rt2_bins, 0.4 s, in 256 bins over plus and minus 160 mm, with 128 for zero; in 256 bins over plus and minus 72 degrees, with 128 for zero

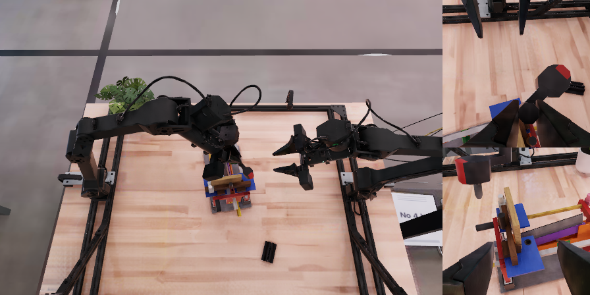R 11 -139 282, -1 86 -50, 100 -3 -8, 44. L 2 -23 327, -15 -68 -72, -99 14 7, 12. Camera -303 8 1029, 43 1 -90, 1 -100 -1

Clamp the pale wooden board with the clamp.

0 136 122 128 126 122 124 112 154 145 65 148 119 157 255
